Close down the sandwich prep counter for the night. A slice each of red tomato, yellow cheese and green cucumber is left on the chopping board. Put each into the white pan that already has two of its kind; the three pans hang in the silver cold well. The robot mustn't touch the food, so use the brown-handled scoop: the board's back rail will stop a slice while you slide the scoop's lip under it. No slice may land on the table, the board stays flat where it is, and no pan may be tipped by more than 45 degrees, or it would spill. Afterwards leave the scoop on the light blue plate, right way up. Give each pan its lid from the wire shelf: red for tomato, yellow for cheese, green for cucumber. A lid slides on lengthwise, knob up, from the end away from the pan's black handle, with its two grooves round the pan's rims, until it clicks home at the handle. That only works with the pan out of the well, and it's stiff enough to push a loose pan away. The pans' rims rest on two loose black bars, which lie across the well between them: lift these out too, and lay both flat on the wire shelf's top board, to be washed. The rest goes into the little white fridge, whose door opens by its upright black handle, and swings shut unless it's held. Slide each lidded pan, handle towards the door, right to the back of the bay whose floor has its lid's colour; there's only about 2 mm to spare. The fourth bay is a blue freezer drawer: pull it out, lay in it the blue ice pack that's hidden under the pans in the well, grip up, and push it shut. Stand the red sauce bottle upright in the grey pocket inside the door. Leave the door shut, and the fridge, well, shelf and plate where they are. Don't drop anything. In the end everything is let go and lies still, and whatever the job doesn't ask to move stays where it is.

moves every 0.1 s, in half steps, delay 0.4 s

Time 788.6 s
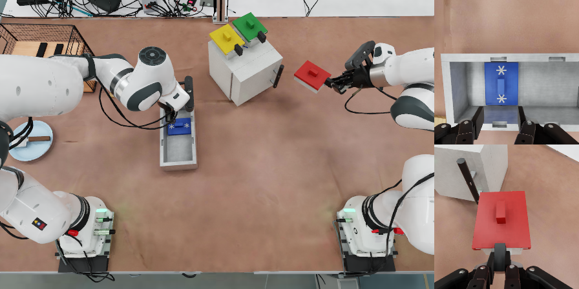C570 R610713387458582539567500574017e715641277 L459731361499600501507501400047e394595289

L520502514
L518504512
L510504510
L504504506
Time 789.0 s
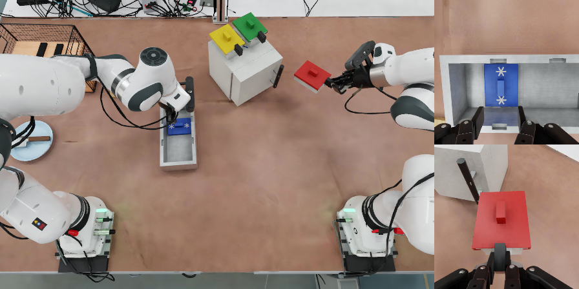C570 R610713387458582539567500574017e715641277 L460732362499600501507501400047e395596290

L498502504
L496498502
L496496498
L498496498
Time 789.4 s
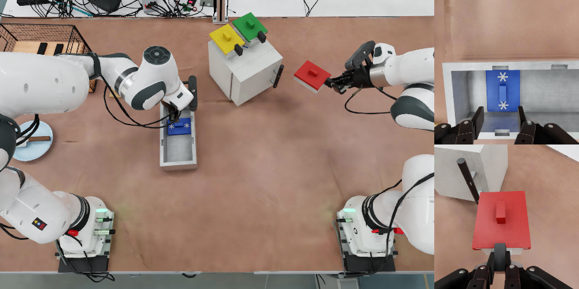C570 R610713387458582539567500574017e715641277 L463732363499600501506501400047e396596291

L498496496
L498496496
L498496496
L498496496
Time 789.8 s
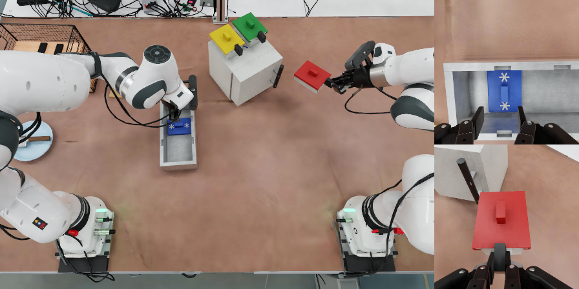C570 R610713387458582539567500574017e715641277 L463732364499600500506500400047e396597292

L496496496
L496496498
L494522498500500500493
L494548496500498500493
L492574498500498500490
L492594500
L494580502
L496578506
L496568508
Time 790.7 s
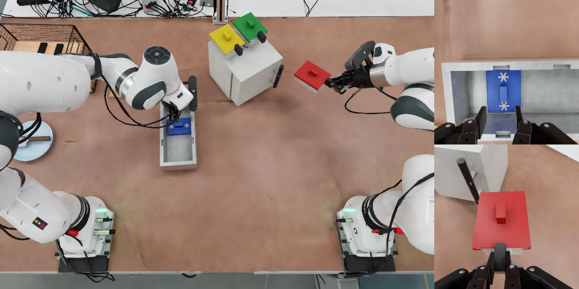C570 R610713387458582539567500574017e715641277 L462734363500600500506500400041e397597293

L496562508
L496548508
L496542508
L496538508
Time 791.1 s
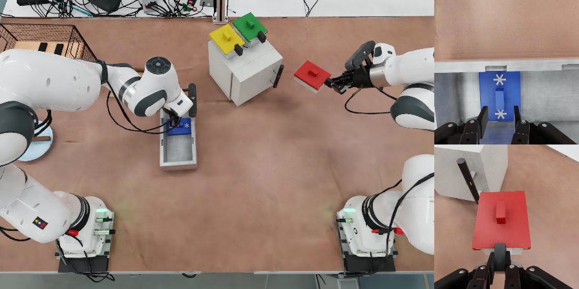C570 R610713387458582539567500574017e715641277 L462744362500600499505499400037e400600298

L496536510
L496532510
L496532510
L496534508
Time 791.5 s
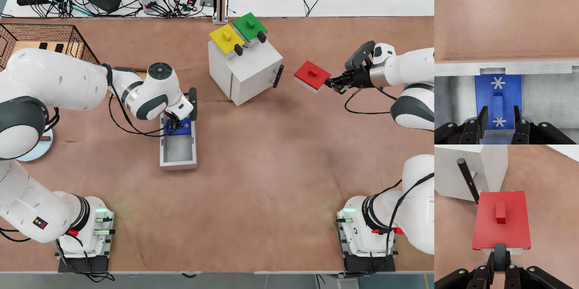C570 R610713387458582539567500574017e715641277 L462750362500600499505499400037e402602301

L498534508
L498536508
L498530508
L498524510
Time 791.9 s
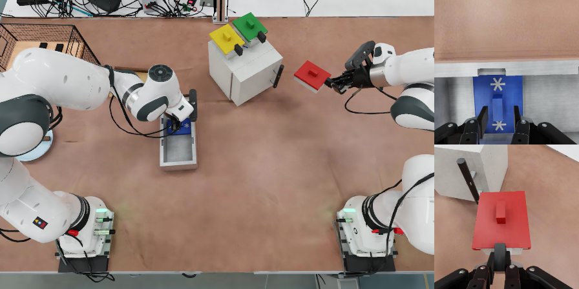C570 R610713387458582539567500574017e715641277 L461753362500600499505499400037e403603303

L498520510
L498516510
L500516510
L500516510
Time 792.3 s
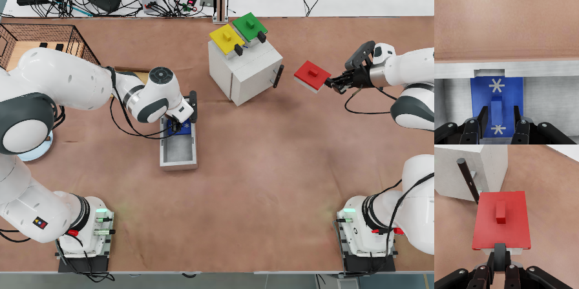C570 R610713387458582539567500574017e715641277 L461755362500600499505499400037e404604304

L500514508
L502512506
L504506502
L504502500
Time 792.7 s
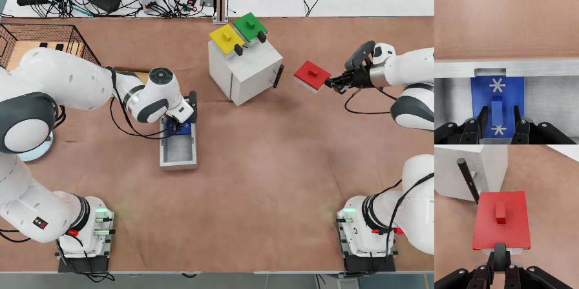C570 R610713387458582539567500574017e715641277 L461756362500600500506500400037e404604305

hold
L500496500
L498496500
L496496500
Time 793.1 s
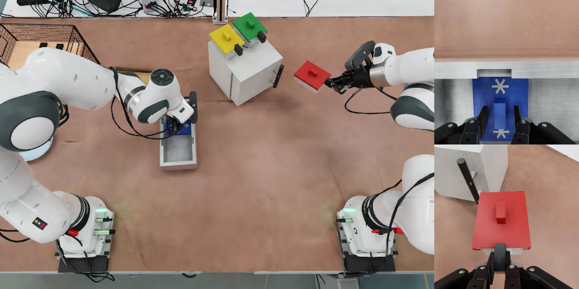C570 R610713387458582539567500574017e715641277 L461758363499600500507500400037e405605306

L496496500
L498496498
L498496498
L498496498
L498496498
L498496498500500500462
L498496498500500500462
L498496498500500500465
L498496498500500500482
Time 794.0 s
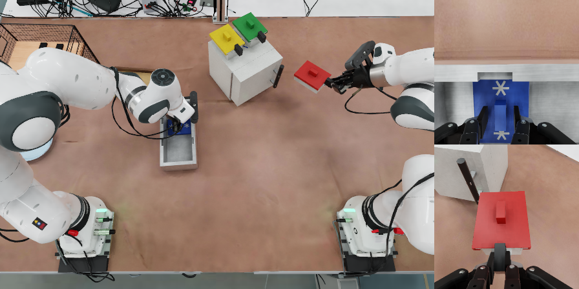C570 R610713387458582539567500574017e715641277 L461758363499600500507500400037e405605306

L498496498500500500485
L498496498500500500485
L498496498500500500485
L498498498
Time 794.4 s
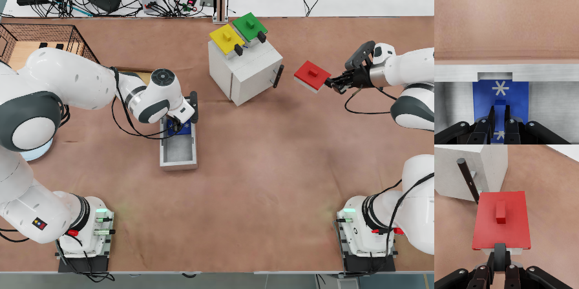C570 R610713387458582539567500574017e715641277 L461758363499600500507500400015e405605306

L498498498
L496500496
L496500496
L496484498
L498468498
L500440500
L500418498
